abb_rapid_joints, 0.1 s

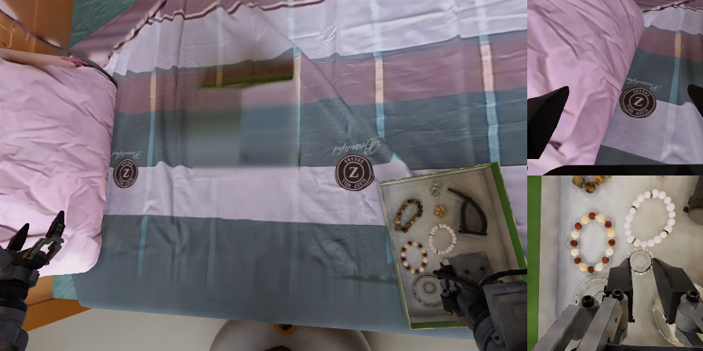R joints -8 8 -63 109 88 -33 16, 370 -369 53, 30 9 -95, 27 -96 0, 21. L joints 101 -34 -40 -131 -67 15 -47, 423 420 220, 82 27 -50, 32 -95 0, 97. Camera 457 -201 703, 12 29 -95, 4 -96 -28
T_ROB_R: MoveAbsJ [-8.4,7.7,-63.1,109.0,88.4,-32.7,16.3], vmax, fine, tool0;
T_ROB_R: g_MoveTo 20.5;
T_ROB_L: MoveAbsJ [100.6,-33.9,-40.4,-130.5,-67.2,14.9,-46.9], vmax, fine, tool0;
T_ROB_L: g_MoveTo 97.4;

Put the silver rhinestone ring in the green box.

T_ROB_R: MoveAbsJ [-10.6,10.9,-64.8,105.0,87.2,-29.5,15.9], vmax, fine, tool0;
T_ROB_R: g_MoveTo 10.0;
T_ROB_L: g_MoveTo 98.4;
